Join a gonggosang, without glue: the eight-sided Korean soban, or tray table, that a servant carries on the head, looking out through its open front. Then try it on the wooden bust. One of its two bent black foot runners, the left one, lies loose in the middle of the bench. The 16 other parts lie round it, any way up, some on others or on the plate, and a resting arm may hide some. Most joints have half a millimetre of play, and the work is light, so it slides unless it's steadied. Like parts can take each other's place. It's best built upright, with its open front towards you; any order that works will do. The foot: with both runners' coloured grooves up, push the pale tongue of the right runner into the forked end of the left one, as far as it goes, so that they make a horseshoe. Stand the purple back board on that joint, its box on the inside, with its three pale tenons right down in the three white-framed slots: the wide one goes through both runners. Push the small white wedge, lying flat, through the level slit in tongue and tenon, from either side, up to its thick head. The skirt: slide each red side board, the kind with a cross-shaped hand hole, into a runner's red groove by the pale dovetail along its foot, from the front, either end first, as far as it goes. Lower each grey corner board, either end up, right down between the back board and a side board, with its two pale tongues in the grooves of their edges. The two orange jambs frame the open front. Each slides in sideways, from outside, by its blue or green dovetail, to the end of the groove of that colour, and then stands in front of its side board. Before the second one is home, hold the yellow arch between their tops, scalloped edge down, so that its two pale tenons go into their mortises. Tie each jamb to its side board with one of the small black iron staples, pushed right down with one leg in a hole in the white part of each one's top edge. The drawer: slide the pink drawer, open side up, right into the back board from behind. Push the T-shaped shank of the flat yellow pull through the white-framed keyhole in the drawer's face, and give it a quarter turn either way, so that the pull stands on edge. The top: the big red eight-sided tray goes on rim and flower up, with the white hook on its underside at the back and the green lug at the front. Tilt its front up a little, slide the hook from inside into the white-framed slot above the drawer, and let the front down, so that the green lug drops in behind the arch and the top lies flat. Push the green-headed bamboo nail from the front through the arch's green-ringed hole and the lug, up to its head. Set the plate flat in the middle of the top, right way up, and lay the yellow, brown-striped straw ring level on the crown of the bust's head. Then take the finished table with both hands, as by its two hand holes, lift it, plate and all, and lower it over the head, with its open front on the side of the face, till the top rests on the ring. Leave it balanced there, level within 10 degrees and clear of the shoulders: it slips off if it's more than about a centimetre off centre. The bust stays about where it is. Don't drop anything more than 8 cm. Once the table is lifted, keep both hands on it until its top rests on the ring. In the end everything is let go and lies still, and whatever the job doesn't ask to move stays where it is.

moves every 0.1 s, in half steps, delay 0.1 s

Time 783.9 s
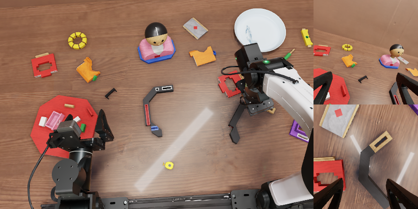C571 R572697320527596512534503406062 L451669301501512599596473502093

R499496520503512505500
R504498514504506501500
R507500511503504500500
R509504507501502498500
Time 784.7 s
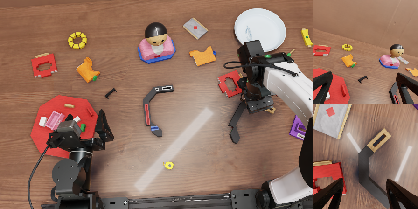C571 R573698321525597508528501404062 L451669301501512599596473502093

R505502504
R505502504
R506502502
R504500501
hold
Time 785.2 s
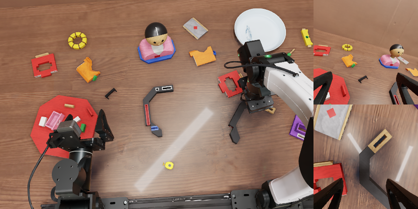C571 R573698321525597509528501404062 L451669301501512599596473502093

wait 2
R508516503501500496500
R512532507
R512528502
R511526499
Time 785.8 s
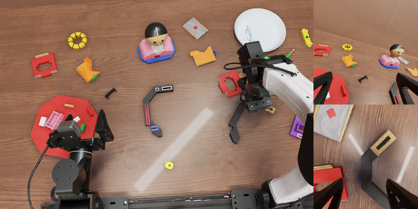C571 R574701322526596509528502404062 L451669301501512599596473502093

R509522502
R509522502
R508520499
R507516501
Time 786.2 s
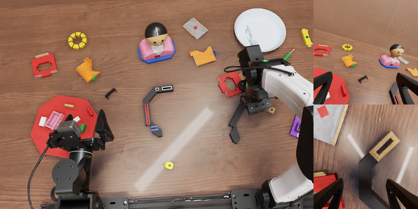C571 R575706322526596509527502404062 L451669301501512599596473502093

R507516501
R506512499
R506512499
R506514502
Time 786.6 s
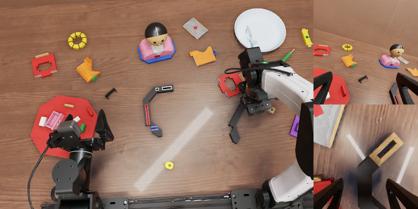C571 R576708322526596509527501404062 L451669301501512599596473502093

R504510501
R503506500
hold
hold
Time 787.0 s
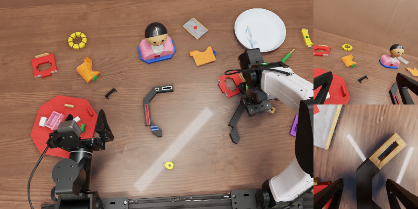C571 R576710322526596509528501404062 L451669301501512599596473502093

hold
R502498501500500497460
R502498501500500497460
R500498500501500498460
R499498502500500500477
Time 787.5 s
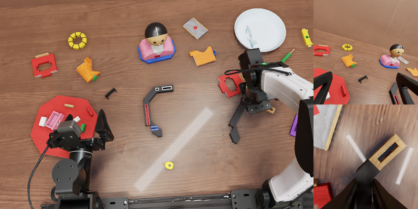C571 R577710322527596508528501404022 L451669301501512599596473502093

R499498502500500500481
R499498502500500500481
R499498502500500500481
hold
hold
hold
hold
R499498504
R499498504
R499498504
R499498504
R499498504
R499498504
R499498504
R499498504
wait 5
R498472512507500501490 L507492498496508492468
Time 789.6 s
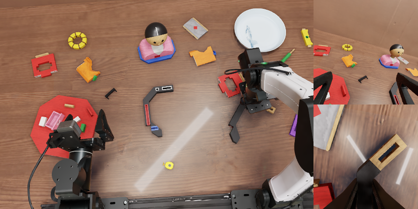C571 R577710323527596509528501404020 L451669301501512599596473502093

R496444525512500502490 L512484497491516485468
R496444525512500502490 L515480497492516484485
R497436520513500503490 L531454494496526479500
R499436507510500500490 L540440491497534475500
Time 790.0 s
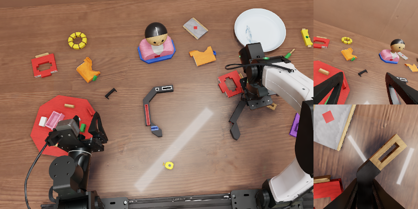C571 R576706325527596509528502404020 L451673300504519598595469502062

R485436503512494514490 L550432489494538469500
R472440503514488527490 L560428486493544467500
R456436498515480540490 L568424482493546464500
R447432489512476546490 L569422481493546464500
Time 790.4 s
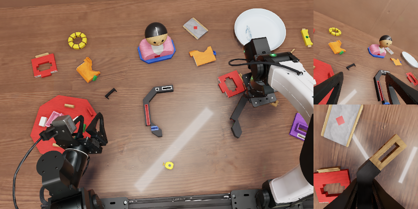C571 R575699325523596513529506404020 L454668299519526595589455494062

R437426483514472550490 L576418479495548465500
R428422484516470551490 L578416475495546465500
R442440487512476540490 L559430480499536476500
R437442486509476537490 L551434481497530478500
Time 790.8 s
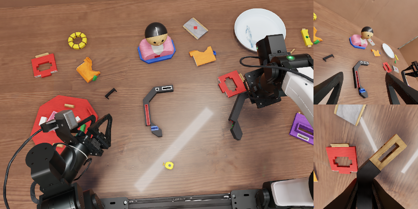C571 R568688322499598519537518409020 L463660296544528585575437481062

R430438485509476537490 L549436480496530476500
R427434486513476538490 L548434482497528478500
R424424486516476541490 L551430481497528478500
R419420479515476542490 L555430480494530475500
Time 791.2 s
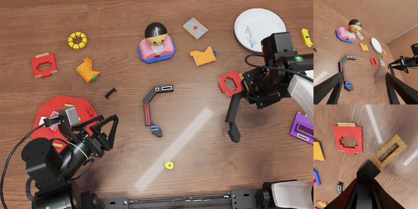C571 R562682320483596520541526412020 L468655294557526578565428477062

R421424481515476540490 L549434480493528477500
R419422479513478541490 L549432480494528475500
R417420475512478543490 L550430479496528476500
R420420475510480542490 L549430480497528478500
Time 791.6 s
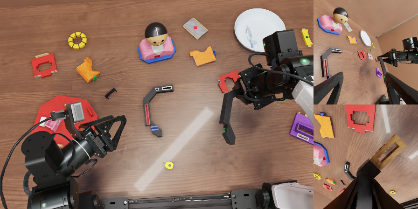C571 R553673318466592522543536417020 L474649292569524568553419474062

R417416475513478541490 L548428482497528478500
R416414477515478542490 L548430482494528475500
R419416477515478542490 L546434480494526475500
R420414472514478544490 L545434479491528475500
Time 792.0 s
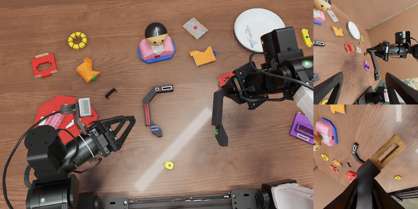C571 R543665316450584523544546423020 L481644290580518558540413472062

R418412471512478546490 L546436478490528474500
R422414469511480544490 L543438481491526475500
R422412466510478546490 L545454479486528476500
R422408463508478547490 L543472481479528475500
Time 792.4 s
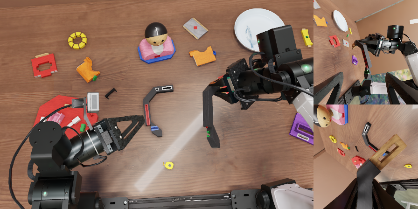C571 R533656314435573521542557430020 L487638289588511546526408472062

R432416464506478543490 L536484483476526479500
R431426455502476545490 L539486483474528474500
R429434448500474548490 L544484484472532470500
R430434444500472551490 L539486483470532474500
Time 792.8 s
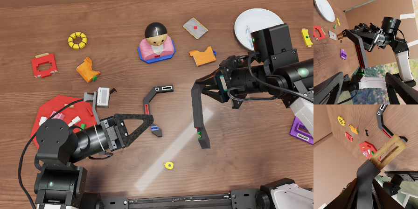C571 R522648313422559518537568437020 L493634288594501534511405472062

R442446441495472547490 L530498485465526480500
R454458445492476539490 L520500488472520488500
R458458446490472541490 L512484494485512493500
R458456446494470543490 L507470501498504496500
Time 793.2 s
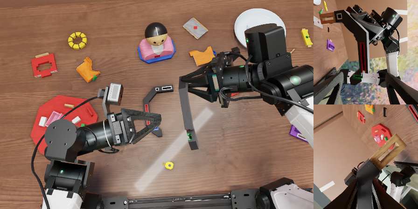C571 R513640310410541513527578444020 L497633288597495523499401484062

R470470454493474538490 L506468499
R484490459487478526490 L504466498507502498500
R492502468486484517490 L501466498510500497500
R493504477490486515490 L501466498510502497500
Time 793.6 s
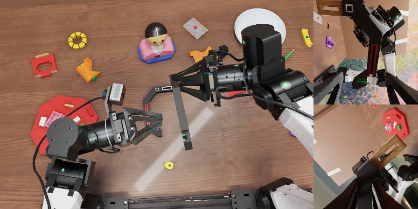C571 R508636310403525506519583448020 L497634288597495522498401488062

R496508476490488510490 L501466498510502497500
R499510476488488506490 L501468498508502499500
R500512477491490505490 L501474498508500499500
R500512477491490505490 L501484498
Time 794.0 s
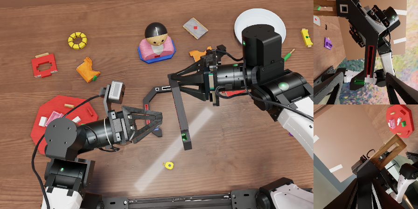C571 R508636309403522504516584448020 L497631288597494522497401485062

R499512479492492504490 L501494498
R499510479492492504490 L501496498
R501506483495492503490
R501500486498494503490
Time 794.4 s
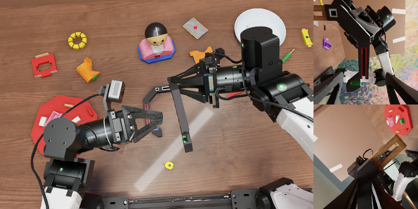C571 R508637308402521502517582446020 L497630288597493521497401484062

R500498490
R499498494
R500496497
R500496497
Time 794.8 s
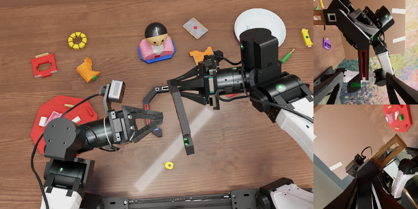C571 R507638307402520499517582445020 L497630288597493521497401484062

R501496498
R501496498
R501496498
hold
hold
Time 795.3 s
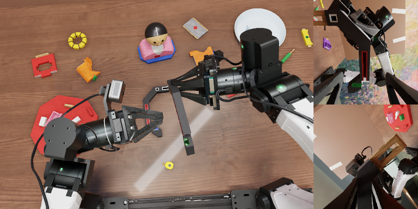C571 R508637307402520500517582445020 L497630288597494521497401483062

hold
hold
L514498508497500500500
L526498516
L533496519
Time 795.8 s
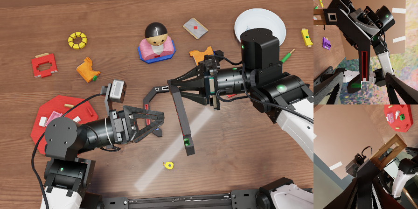C571 R508637307402520500517582445020 L498629288598494521497401484062

L529500521
L522498517
L517498514
L515492510
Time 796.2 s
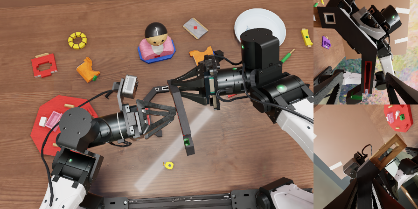C571 R508637307402520500517582445020 L504630290598495520498401488062

L515494510
L513494510
L513494510
L514494508
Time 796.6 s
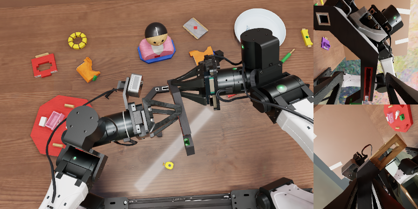C571 R508637307402520500517582445020 L507630291598496521498401487062

L508492506
L503494505
L499494504
L500494503
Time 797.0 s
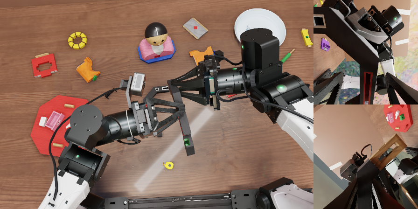C571 R508637307402520500517582445020 L508630292598496522498401487062

L500494503
L499494502
hold
hold
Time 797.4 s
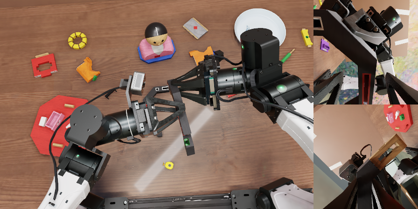C571 R508637307402520500517582445020 L508630292597495522498401486062

hold
L500500500500500500460
L500500500500500500460
L500500500500500500460
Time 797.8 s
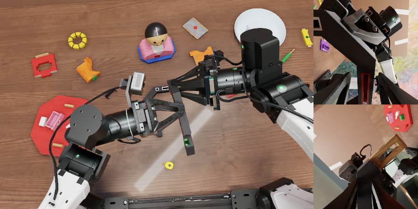C571 R508637307402520500517582446020 L508629292597495522498401486041

L500502500499500502477
L500504500499500502480
L500502500499500502480
L500502500499500502480
hold
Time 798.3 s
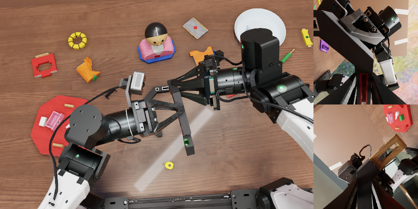C571 R508637307402520500517582446020 L508629292597494522498401485020

hold
hold
hold
R500498500500500500528
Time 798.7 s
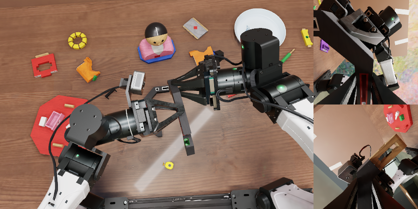C571 R508637307402520500517582445020 L508629292597495522498401485020

R500500500500500500528
R500500500500500500521
R498498499
R500498500
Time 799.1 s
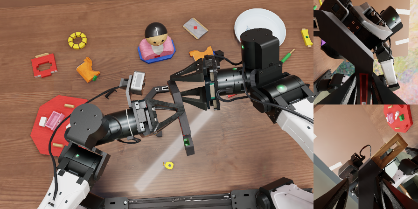C571 R508637307402520500517582445046 L508629292598496522499401486020

R500498500
R508484506504502501500
R518472512509502502500
R528466512510502503500
R535468510512500504500
R542476505510500503500
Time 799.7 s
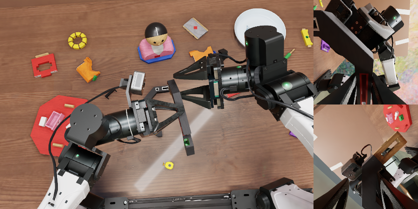C571 R510636307402521500517581444046 L508629292598496522499401486020

R545476505513498503500
R546494503527500496513
R543514504538500487513
R542542498541500481507
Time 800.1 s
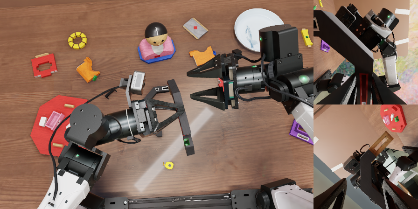C571 R518636306403524501519580443056 L508629292598495522498401485020

R544556496544500476500
R541562494541500477500
R540576491540498473500
R543584491540498468500
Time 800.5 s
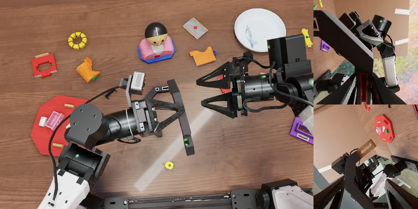C571 R524642304406532506527587458059 L508629292598495522498401486020

R543584494546498465500
R544580496549498465500
R535582495548496462500
R530584491547494460500
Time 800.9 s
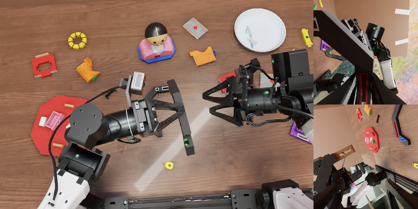C571 R529651302411544513541589479059 L508629292598495522498401486020

R526586490542494460500
R526588490542494460500
R523586493540494460500
R522586492538496459500
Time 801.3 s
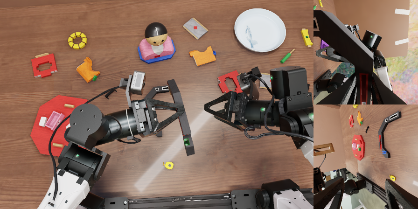C571 R532661300419554523556583503059 L508629292598495522498401486020

R517582495538496459500
R517582495536496457500
R517582498535498456500
R516582500535498456500
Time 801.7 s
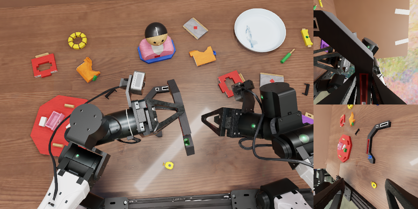C571 R532669298427560532568569524059 L508629292598495522498401486020

R513580503535500456500
R513578506535500456500
R514582508533500452500
R514588508531500451500
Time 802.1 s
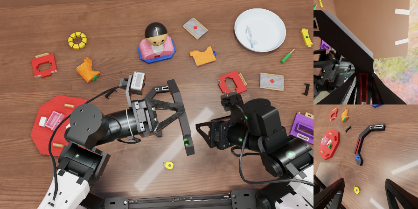C571 R530678296435565541576550541059 L508629292598495522498401486020

R513584510534502451500
R513580510534502451500
R512572514537504450500
R512568517537504450500
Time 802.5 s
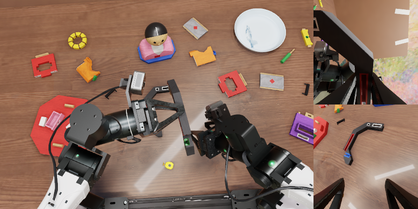C571 R526686296444567550580526554059 L508629292598495522498401486020

R511566519538504449500
R511564519540504450500
R509558520541504448500 L514500527489496507490
R511556522541504448500 L527500552480492512490
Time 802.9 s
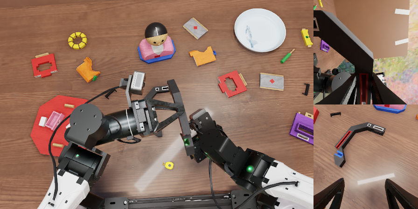C571 R521693297454565560579500561059 L509630292597496522499401487020

R521542519531506458500 L527492552486494512490
R523530516524508470500 L530484559492490514490
R516518512521506481500 L537484565491490518490
R507518508516504482500 L544488573489490520490
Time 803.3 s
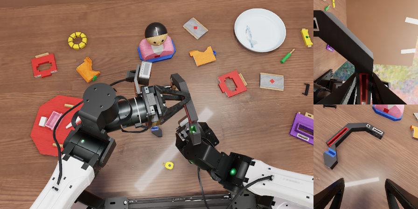C571 R518697298461561569577480560059 L513631301596507525507400501020

R515522504511506483500 L544498576490488523490
R519518505506506487500 L548508574490488525490
R519512505505506491500 L543510568493490525490
R518512506503506492500 L545518566493492528490
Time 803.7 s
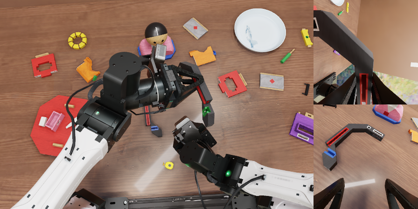C571 R517698298463559572576475560059 L520633311594521528519403513020

R518512506503506492500 L546528565494494531490
R516512505503506492500 L543526555496496528490
R518512504503504492500 L541536551496496530490
R514510501502504494500 L541544548495498532490
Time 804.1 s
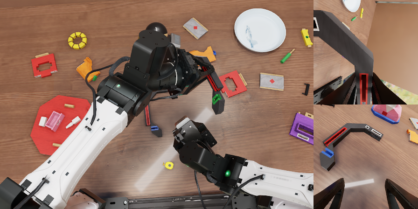C571 R518698299465559573576473559059 L528640321587541527535409523020

R510508500 L539540544498498529490
R506504499 L537550540496500530490
R502504497 L537558534494502533490
L534550532496502530490
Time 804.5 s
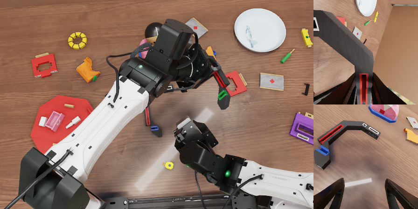C571 R519699299467559574577471557059 L534647326580555525548417529020

L532560528498504532490
L529566525495504535490
L527558521498506532490
L525568517498508532490
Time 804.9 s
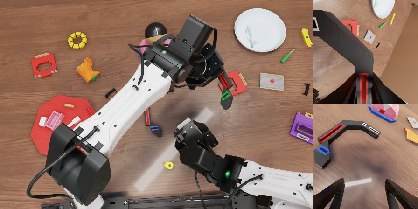C571 R519699299467559574576470557059 L540659330567571519564431534020

L522574515498508534490
L518566512498508532490
L515574507497510533490
L512578504495512535490
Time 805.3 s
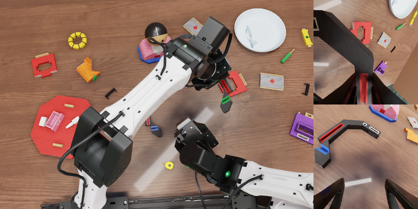C571 R519699299467559574576470557059 L543670331555583514576444534020

L512570504498512532490
L507578501497514533490
L505582497497514536490
L504572498498514532490
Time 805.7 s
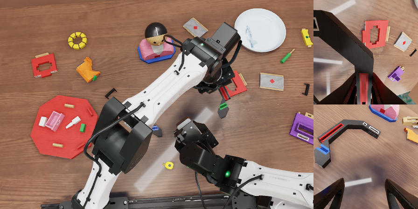C571 R519699299467559574576470557059 L545682330541591507586459532020

L498578493497514533490
L493582489495516535490
L493574492496516530490
L492578488496518530490
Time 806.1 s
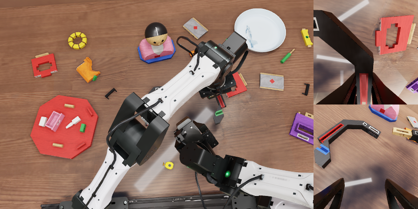C571 R519699299467559574576470557059 L545694328525597501593476527020

L489572488496516530490
L489566488498516529490
L490554490499514524490
L489546491498512522490
